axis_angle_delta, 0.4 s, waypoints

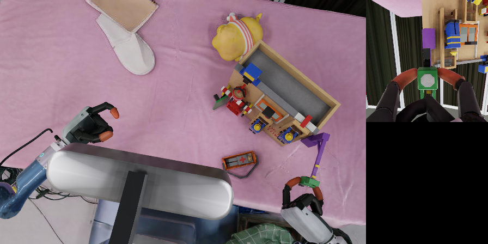R 293 -331 275, 96 -17 -22, 18 98 3, 29, tips 28 103 115, 23 127 139, 4 69 73, -14 77 67, -32 79 67. L 334 159 311, 9 -91 42, 95 -4 -30, 37, tips -17 92 121, -3 124 150, 7 71 81, 25 77 72, 45 80 77. Camera 228 -36 1111, 18 4 -98, 20 -98 0

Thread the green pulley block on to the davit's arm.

right position: 1.0 0.0 0.0; rotation: -0.41 0.05 0.91 0.6; gripper: 0.0; thumb: 0.0 0.0 0.0; index: 0.0 -0.1 0.0; little: 0.0 0.0 0.0
left position: 0.0 0.0 0.0; rotation: 0.18 -0.43 0.88 0.1; gripper: 4.0; thumb: 0.0 0.1 -0.1; index: 0.0 -0.2 0.0; ring: 0.0 0.0 0.0
